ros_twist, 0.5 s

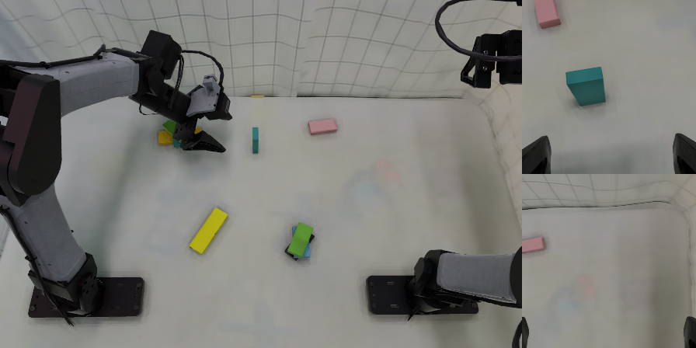R 271 -359 320, 46 -1 -89, -3 -100 -1, 98. L 317 69 90, -10 -75 -65, -99 14 -1, 76. Camera -91 4 738, 43 -2 -90, -1 -100 2

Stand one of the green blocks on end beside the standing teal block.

right_twist: {linear: {x: 0.000, y: 0.000, z: 0.000}, angular: {x: 0.00, y: 0.00, z: 0.00}}
right_gripper: {position: 0.098}
left_twist: {linear: {x: 0.009, y: 0.055, z: 0.012}, angular: {x: 0.59, y: -0.21, z: -0.20}}
left_gripper: {position: 0.076}
